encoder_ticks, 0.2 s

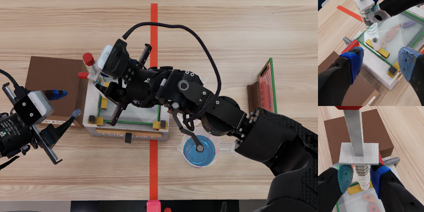R joints 42 24 -64 96 46 6 -36, 307 103 230, 34 78 -52, 91 -40 0, 18. L joints -11 -93 52 118 -49 -10 -16, 250 151 247, 58 -67 -46, -80 -58 -16, 37. Camera 44 -13 896, 29 0 -96, -1 -100 0
2530,2320,1316,3143,2576,2111,1633,18,1928,987,2640,3386,1494,1933,1870,37

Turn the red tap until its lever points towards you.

2523,2319,1311,3130,2569,2118,1651,5,1929,987,2640,3386,1494,1933,1870,38
